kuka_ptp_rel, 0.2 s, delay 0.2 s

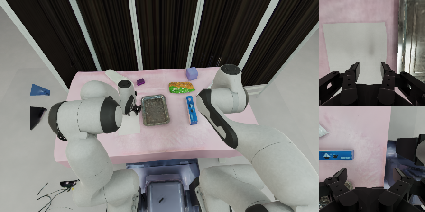R joints 1 -41 1 -154 0 112 44, 324 -243 312, -1 -1 -100, -100 -3 1, 85. L joints 9 16 -14 -138 11 155 -61, 495 198 65, 2 1 -100, 4 -100 -1, 40. Camera -104 45 1101, 53 -3 -85, -6 -100 -1

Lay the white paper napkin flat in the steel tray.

L: PTP_REL {A1 -0.15, A2 -0.34, A3 -0.40, A4 -0.20, A5 -0.56, A6 0.22, A7 -0.17}
L: GRIP(40.0)
